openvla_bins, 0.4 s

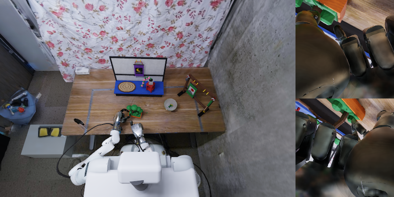R -122 233 1331, -31 -3 95, 9 99 6, 48, tips -3 -142 241, -1 -201 242, 9 -149 145, 31 -152 139, 49 -153 126. L -170 134 1434, 75 -21 62, -57 -68 46, 29, tips -33 152 226, -32 191 224, -17 159 128, 3 162 122, 21 171 111. Camera 1379, 1 -48 -88

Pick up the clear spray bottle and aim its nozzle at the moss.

128 128 128 128 128 128 136 128 128 128 128 128 128 128 128 128 128 128 128 128 128 128 116 132 118 128 128 128 86 128 128 128 128 128 128 128 128 128 128 128 128 128 128 128
